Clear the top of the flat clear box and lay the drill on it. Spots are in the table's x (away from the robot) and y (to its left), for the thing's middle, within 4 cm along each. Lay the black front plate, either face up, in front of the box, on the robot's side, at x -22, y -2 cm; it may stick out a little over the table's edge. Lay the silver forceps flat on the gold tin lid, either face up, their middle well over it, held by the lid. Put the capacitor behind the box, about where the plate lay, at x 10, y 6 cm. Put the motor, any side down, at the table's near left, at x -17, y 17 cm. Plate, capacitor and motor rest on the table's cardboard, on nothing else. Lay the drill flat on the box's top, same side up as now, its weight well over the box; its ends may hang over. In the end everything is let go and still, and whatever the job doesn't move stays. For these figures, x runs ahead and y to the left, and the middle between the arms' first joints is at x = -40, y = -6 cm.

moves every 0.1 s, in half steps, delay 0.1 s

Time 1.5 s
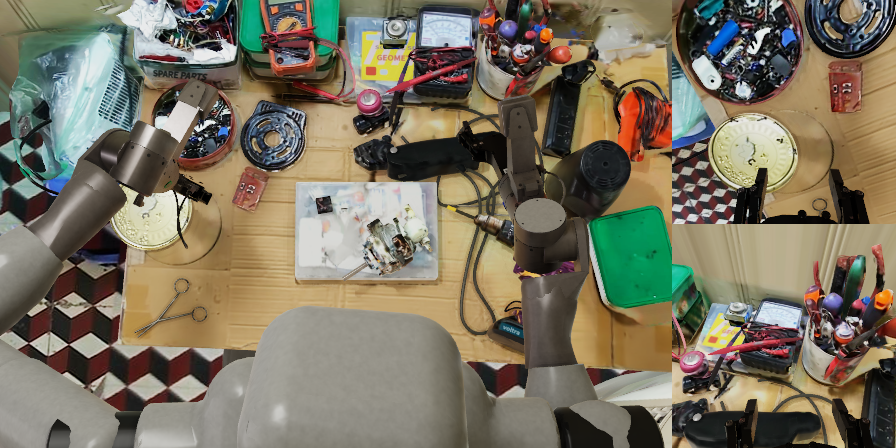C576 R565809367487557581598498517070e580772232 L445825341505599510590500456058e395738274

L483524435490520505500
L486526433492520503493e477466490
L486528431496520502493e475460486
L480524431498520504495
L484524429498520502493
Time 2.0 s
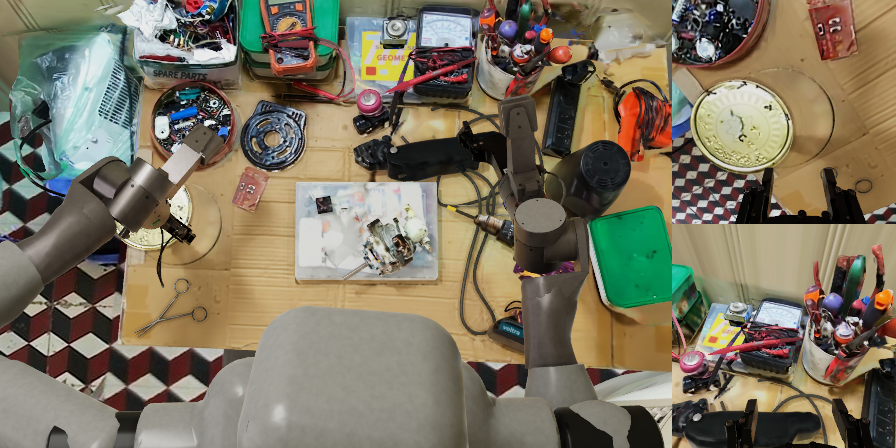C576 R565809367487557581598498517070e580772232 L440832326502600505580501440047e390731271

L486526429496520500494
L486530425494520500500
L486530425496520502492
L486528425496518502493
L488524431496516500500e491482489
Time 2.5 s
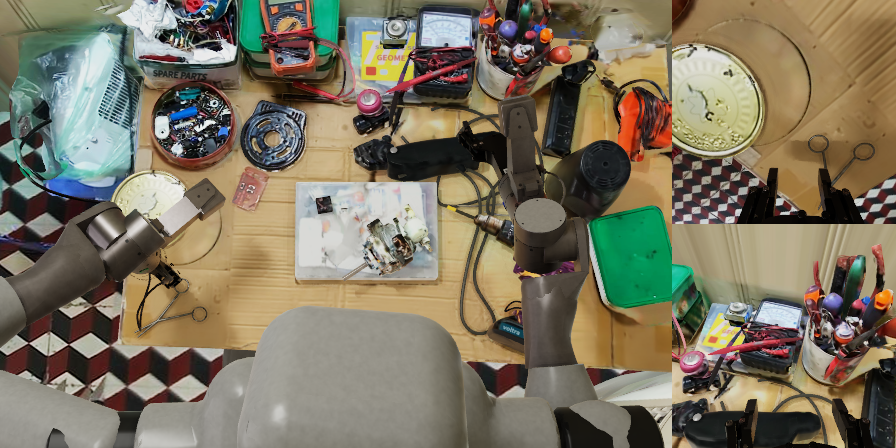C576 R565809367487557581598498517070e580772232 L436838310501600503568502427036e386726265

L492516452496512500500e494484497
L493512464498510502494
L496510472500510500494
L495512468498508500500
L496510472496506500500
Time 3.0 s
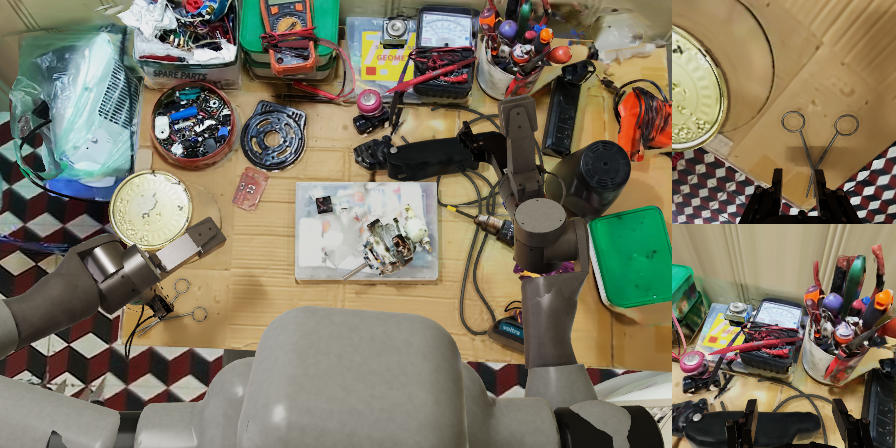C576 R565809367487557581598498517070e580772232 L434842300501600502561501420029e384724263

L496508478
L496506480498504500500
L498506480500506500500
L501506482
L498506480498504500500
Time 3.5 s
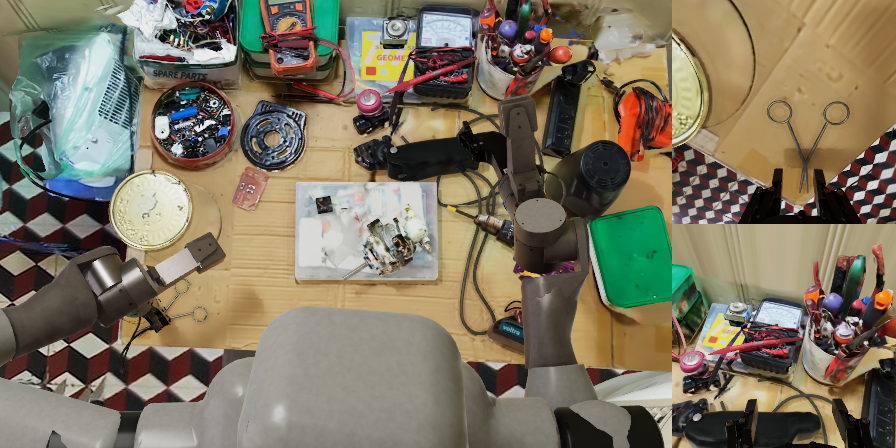C576 R565809367487557581598498517070e580772232 L433844295500600501557501418029e384723262

L499504486
L501502492
L502500496
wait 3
L500518496
L500536496
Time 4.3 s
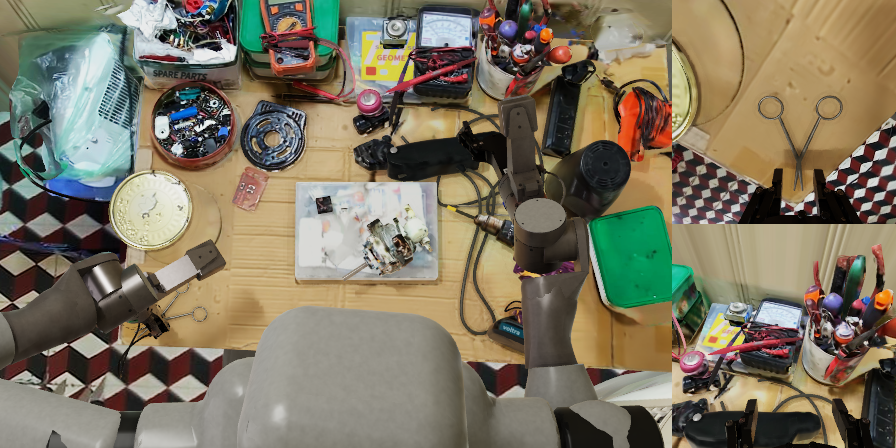C576 R565809367487557581598498517070e580772232 L433845293500600500556500417029e384723262

L498538496
L498532498
L498522500
L498514500
L498508502
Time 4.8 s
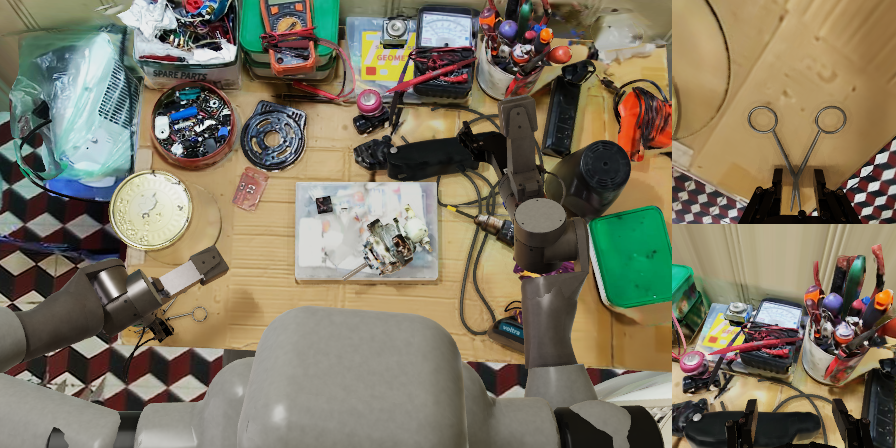C576 R565809367487557581598498517070e580772232 L433852293501600500556500417029e386727264

L498508502
L498506500500500502471
L498506500500498500472
L498502498500498500484
L498502500500500500488
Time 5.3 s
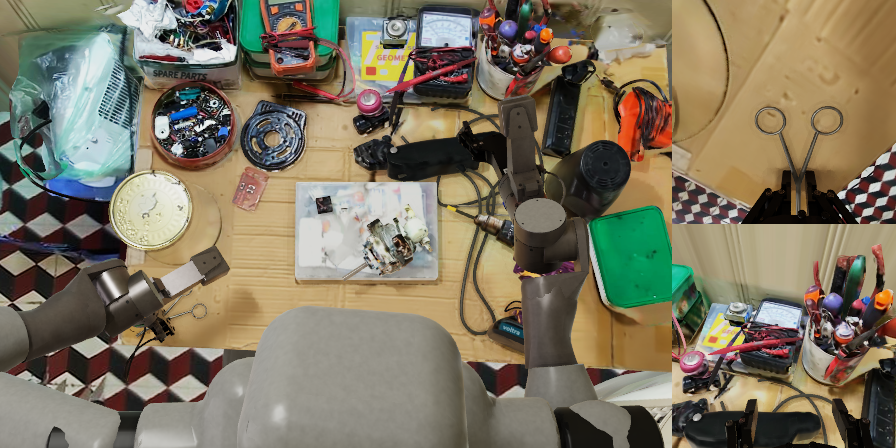C576 R565809367487557581598498517070e580772232 L433853293500600500556500417012e386728264

L498502500500500500488
L498502500500500500488
L498484500
L498466500
L500450504
L503442508
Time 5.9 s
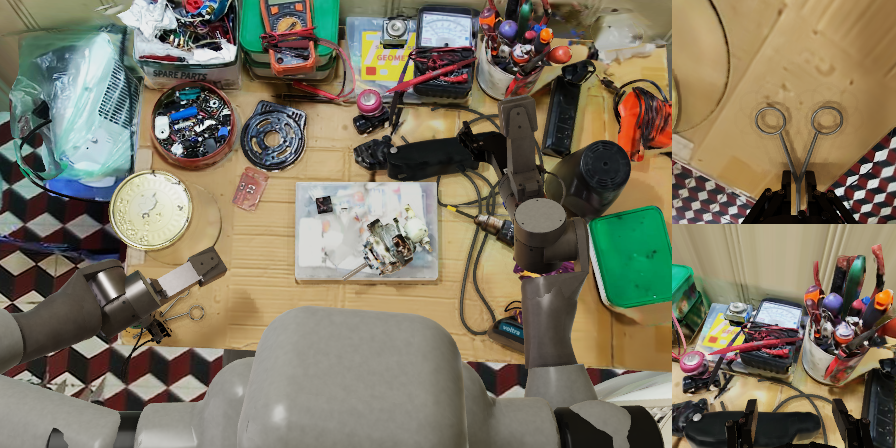C576 R565809367487557581598498517070e580772232 L433849292500600499556500417012e385726263

L503462508
L502486506
L502498504
L502498504
L502498504
L502498504
L500498504
hold
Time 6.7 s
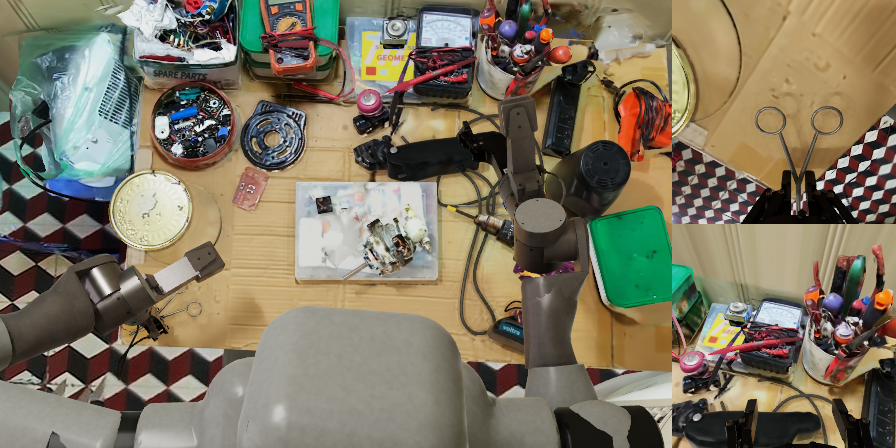C576 R565809367487557581598498517070e580772232 L433844293500600500556500417012e383722261

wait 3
L494498529
L489498559
L486498553
L486498553
L485498559
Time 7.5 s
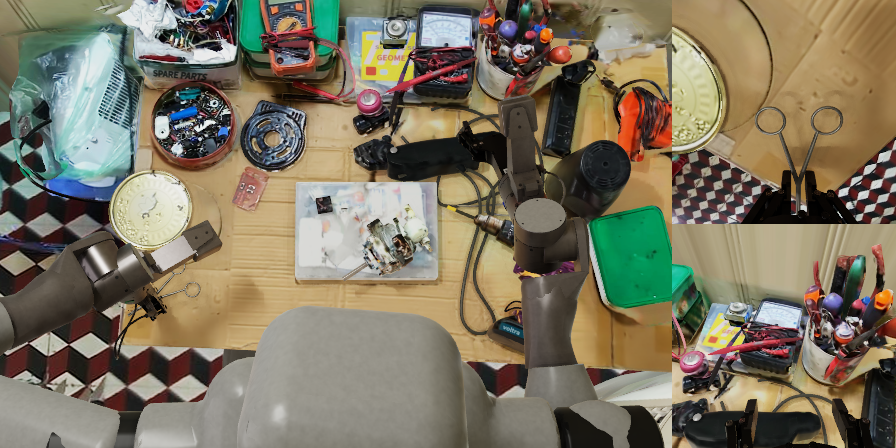C576 R565809367487557581598498517070e580772232 L432843301501600500556499417012e384723264

L481496580
L485498555
L485498555
L485500563
L481498580
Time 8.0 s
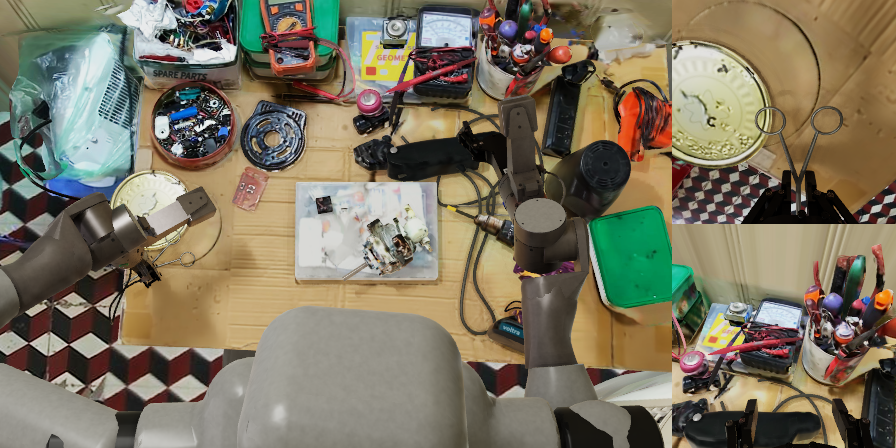C576 R565809367487557581598498517070e580772232 L429842315501600499556499417012e387723270

L484498551
L484502551
L485508559
L480506578
L484504551
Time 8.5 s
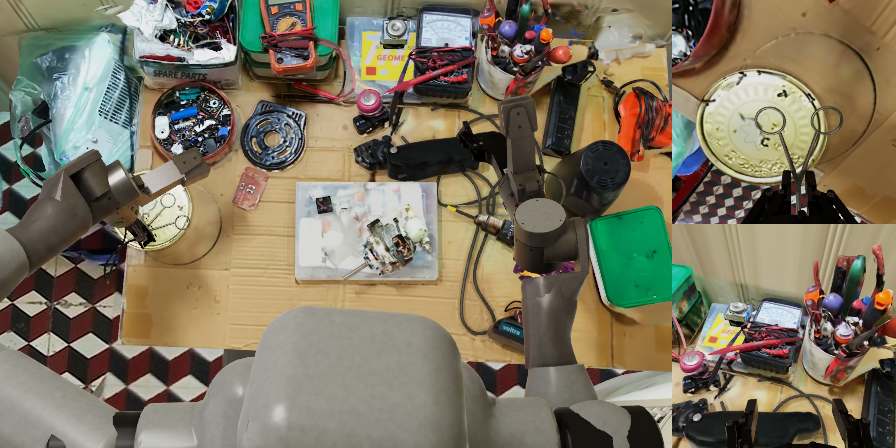C576 R565809367487557581598498517070e580772232 L426843331501600500556499417012e391725278

L487526535
L488548529
L489538517
L492528501
L496526496
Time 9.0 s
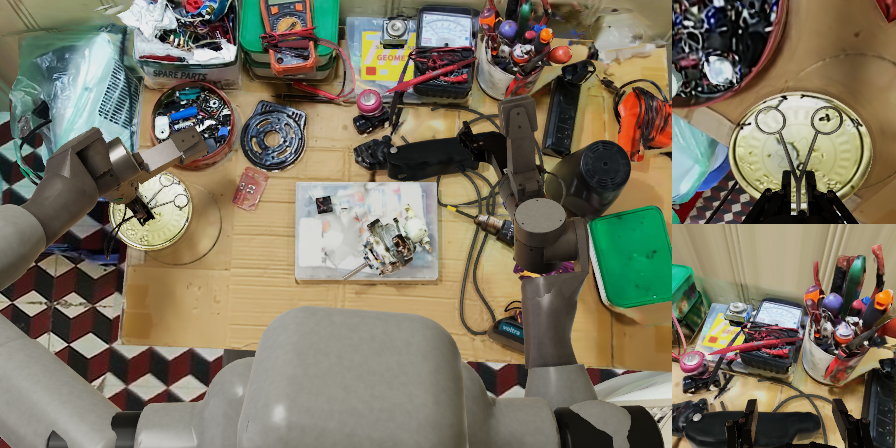C576 R565809367487557581598498517070e580772232 L424848339501600501556500417012e396728284

L498520494498500502514
L496510496498500502514
L496504496500500502512
L494504497
L496504496
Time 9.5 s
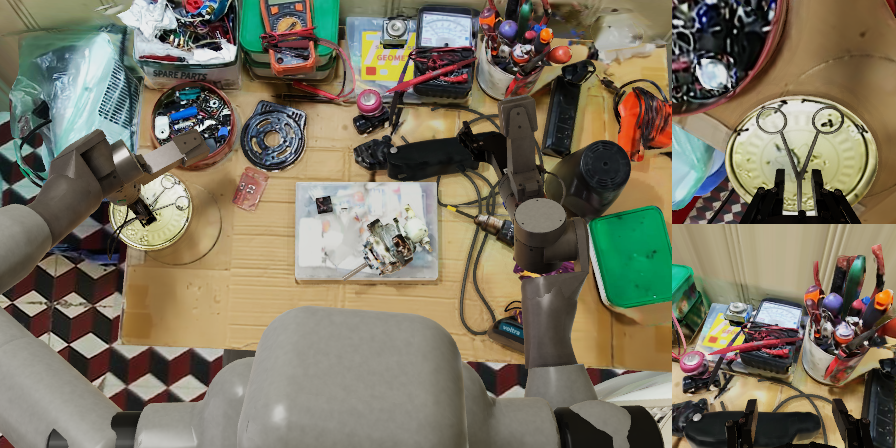C576 R565809367487557581598498517070e580772232 L424851339500600500556500417025e398729285

L498504496
L498502496
L498484498
L498468500
L500448504
L502438504
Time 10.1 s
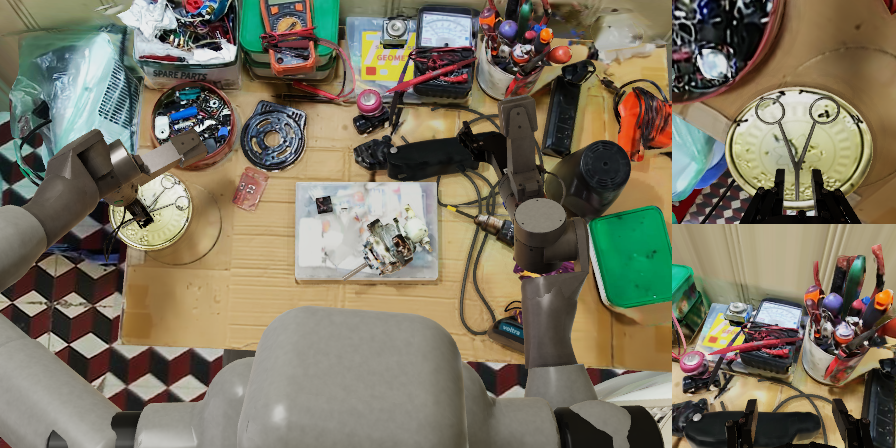C576 R565809367487557581598498517070e580772232 L424847338500600500556500417025e396728284

L502458506
L502484506
L502496502
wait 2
L529494492503500494500
L557490481507500489500
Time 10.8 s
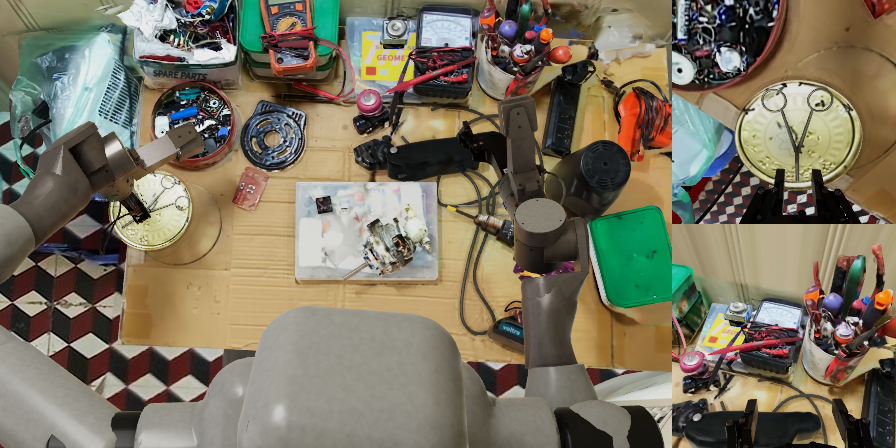C576 R565809367487557581598498517070e580772232 L425841339500600501556500417025e393724282

L554492477505500492500
L556494477503500492500
L564492477505500490500
L574490472507502487500
L548494478505500492500
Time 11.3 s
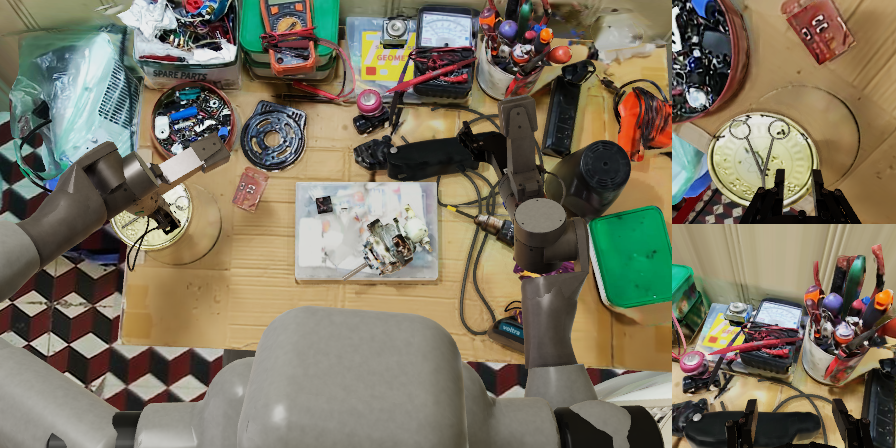C576 R565809367487557581598498517070e580772232 L439839334508599506556501417025e392726279

L548494478505500492500
L558492477507500489500
L576490472505502488500
L551494480503500492500
L551492480505500492500
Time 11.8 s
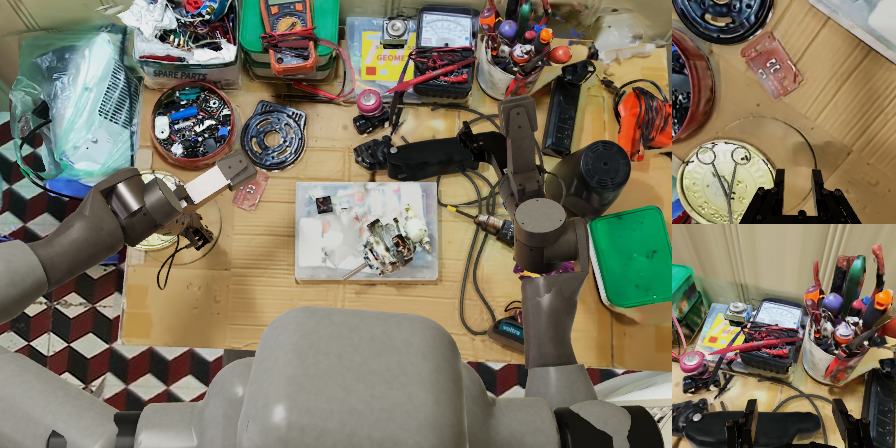C576 R565809367487557581598498517070e580772232 L453837329516598512556500417025e391728276

L560492477507500489500
L576490470507502485500
L552494478503500490500
L550494478503500492500
L560490479507500491500
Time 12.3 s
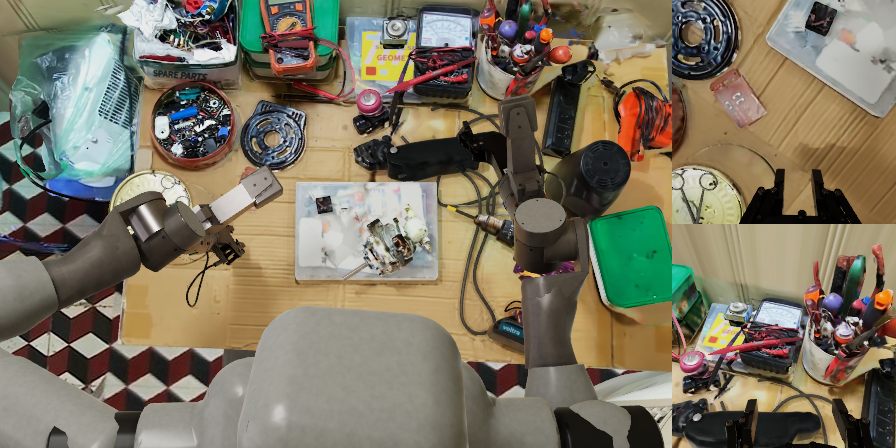C576 R565809367487557581598498517070e580772232 L466835324524596517556500417025e392732274

L578488469507502487500
L554494477503502490500
L550494478503500490500
L560492479507498489500
L576490468507500487500e517540487
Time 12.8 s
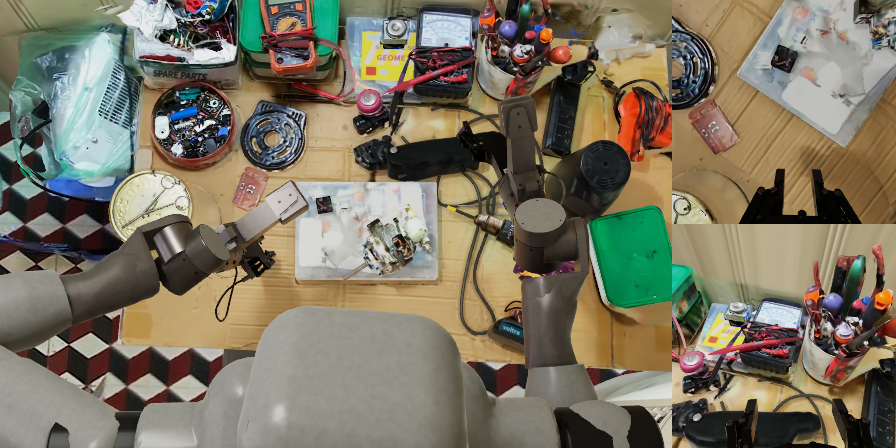C576 R565809367487557581598498517070e580772232 L480833320532592523557501418025e394736273

L552492476503502492500e513530489
L550492478503500492500
L561490481507500489500
L572490470505502488500
L550494476503500492500
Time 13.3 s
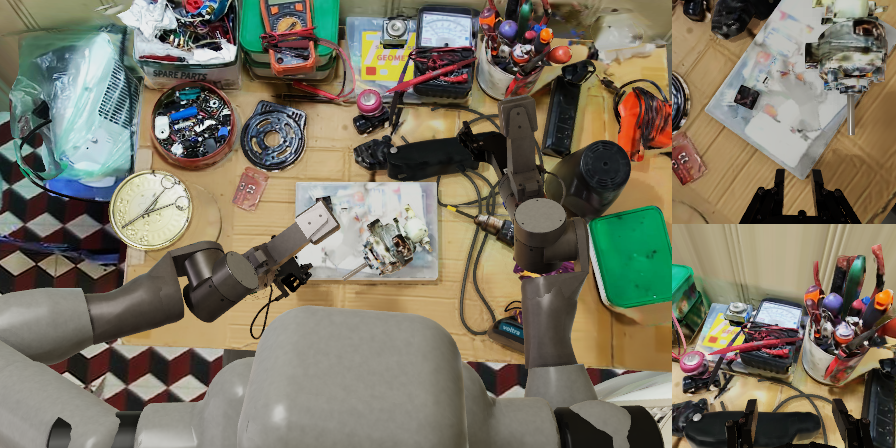C576 R565809367487557581598498517070e580772232 L495830314539588528556501417025e398743272

L541496481503500494500
L537496483503500494500
L535496483501502494500
L529496486502502496500
L523496490
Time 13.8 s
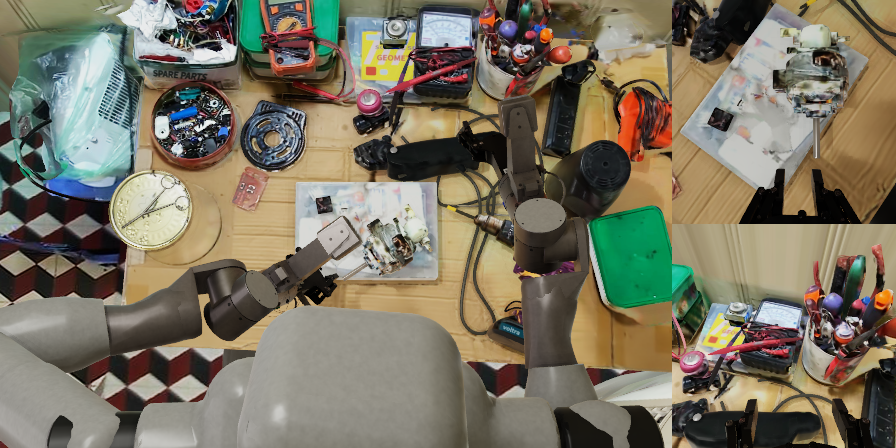C576 R565809367487557581598498517070e580772232 L504829311544585530556500417025e401748271

L519498490502500496500
L517498491e507514487
L515500491e507514489
L517498493500500496500
L514498495
